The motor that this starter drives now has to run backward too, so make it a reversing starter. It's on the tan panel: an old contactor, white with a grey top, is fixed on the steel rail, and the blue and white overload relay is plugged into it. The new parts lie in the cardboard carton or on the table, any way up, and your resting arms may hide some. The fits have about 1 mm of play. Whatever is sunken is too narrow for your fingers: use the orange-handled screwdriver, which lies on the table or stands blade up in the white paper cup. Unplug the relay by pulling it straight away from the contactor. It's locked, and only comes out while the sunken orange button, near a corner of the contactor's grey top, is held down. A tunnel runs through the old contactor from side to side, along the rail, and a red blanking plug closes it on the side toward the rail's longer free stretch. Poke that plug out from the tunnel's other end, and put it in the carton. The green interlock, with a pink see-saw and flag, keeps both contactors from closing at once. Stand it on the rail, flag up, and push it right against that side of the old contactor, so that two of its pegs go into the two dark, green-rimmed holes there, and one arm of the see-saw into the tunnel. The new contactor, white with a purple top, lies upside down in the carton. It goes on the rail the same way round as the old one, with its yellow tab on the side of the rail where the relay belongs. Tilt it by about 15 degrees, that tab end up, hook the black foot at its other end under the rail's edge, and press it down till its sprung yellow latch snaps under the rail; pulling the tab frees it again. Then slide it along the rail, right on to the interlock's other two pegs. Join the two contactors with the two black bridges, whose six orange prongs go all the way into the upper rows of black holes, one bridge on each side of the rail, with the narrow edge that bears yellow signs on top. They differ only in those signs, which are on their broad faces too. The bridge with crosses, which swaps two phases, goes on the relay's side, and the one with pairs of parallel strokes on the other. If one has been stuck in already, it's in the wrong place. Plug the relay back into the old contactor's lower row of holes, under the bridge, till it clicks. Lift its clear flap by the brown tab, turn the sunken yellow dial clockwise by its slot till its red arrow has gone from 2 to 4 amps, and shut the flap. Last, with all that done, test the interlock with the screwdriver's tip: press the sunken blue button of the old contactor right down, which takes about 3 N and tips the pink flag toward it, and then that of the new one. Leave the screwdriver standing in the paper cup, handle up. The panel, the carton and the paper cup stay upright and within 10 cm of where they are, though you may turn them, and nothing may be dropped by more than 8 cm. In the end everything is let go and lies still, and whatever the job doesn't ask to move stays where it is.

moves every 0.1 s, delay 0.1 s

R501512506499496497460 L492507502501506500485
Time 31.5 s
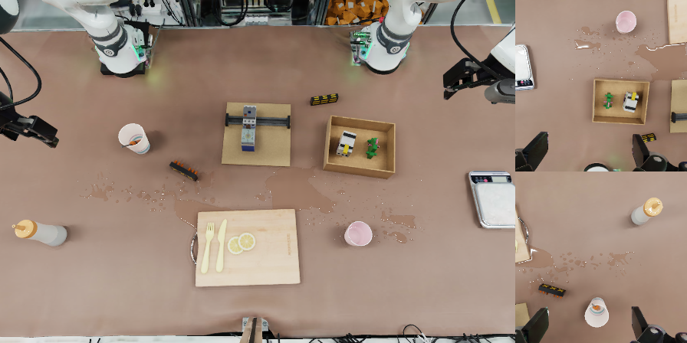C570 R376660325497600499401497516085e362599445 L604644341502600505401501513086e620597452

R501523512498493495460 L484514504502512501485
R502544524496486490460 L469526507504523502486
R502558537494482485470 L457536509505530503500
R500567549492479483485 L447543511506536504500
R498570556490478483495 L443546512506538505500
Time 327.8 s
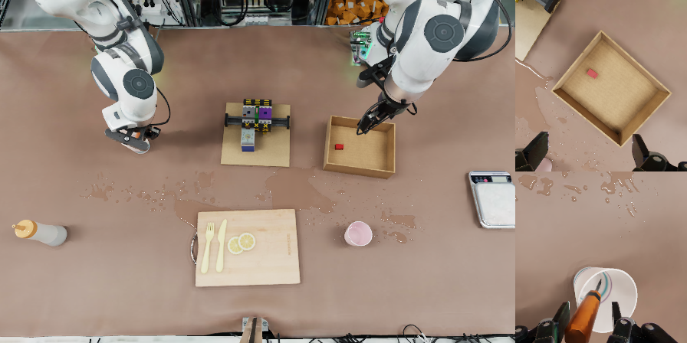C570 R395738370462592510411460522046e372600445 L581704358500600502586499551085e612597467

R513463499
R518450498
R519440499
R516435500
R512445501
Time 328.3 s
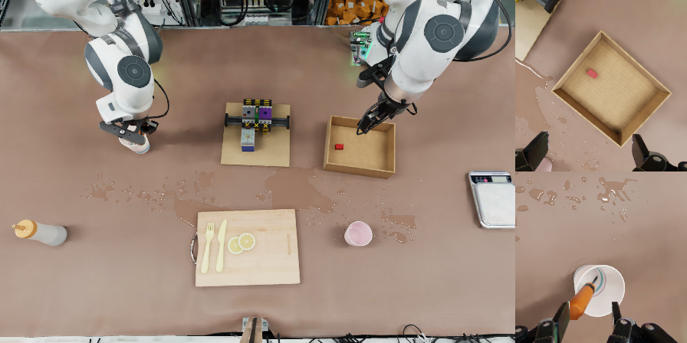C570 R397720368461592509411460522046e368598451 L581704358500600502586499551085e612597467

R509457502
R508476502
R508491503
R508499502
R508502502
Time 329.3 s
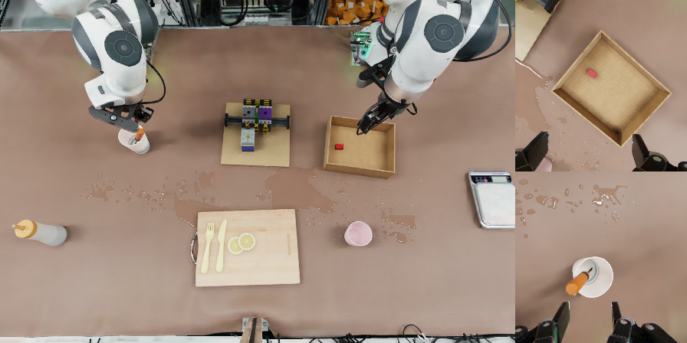C570 R399711370462592510410461522046e365597455 L581704358500600502586499551085e612597467

R502503496
R501503497
R500502498
hold
hold
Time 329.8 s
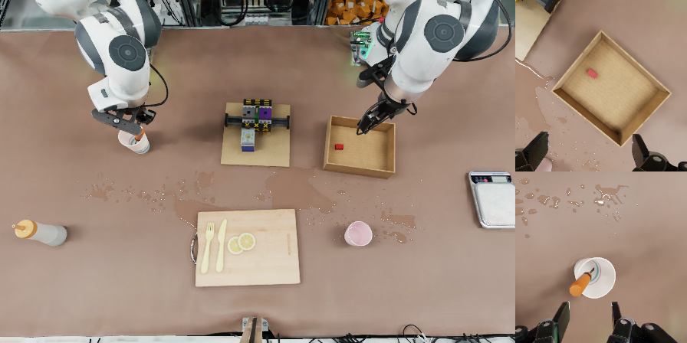C570 R400712369462592511411460522046e367597454 L581704358500600502586499551085e612597467

R499498501
R498498501
R498498501
R499498501
R499498501
R499498501
R499499501
R499499501
R499499501
R499499501
R499499501
R498499501
R498499502
R499500502
R499501502
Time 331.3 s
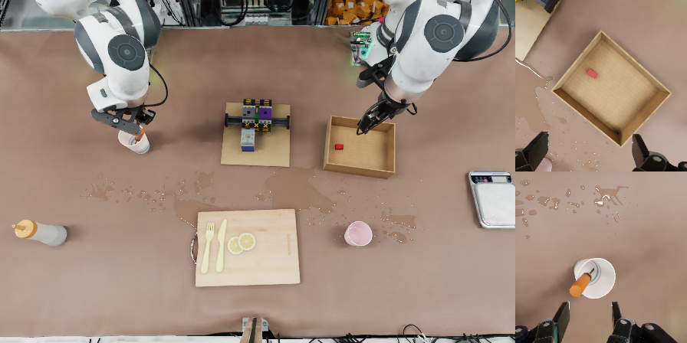C570 R400711369462592510411461522046e366597454 L581704358500600502586499551085e612597467

R499502502
R499502502
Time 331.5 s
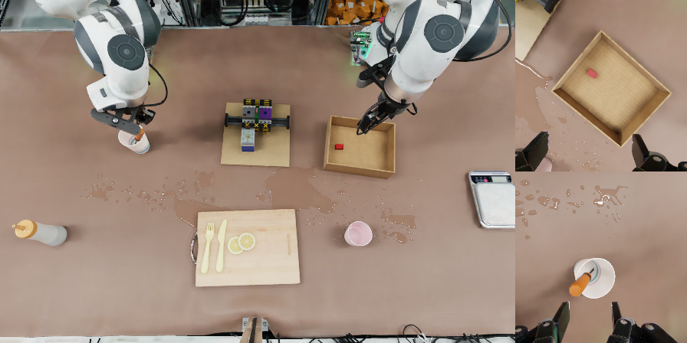C570 R400711369462592510411461522046e366597454 L581704358500600502586499551085e612597467

done
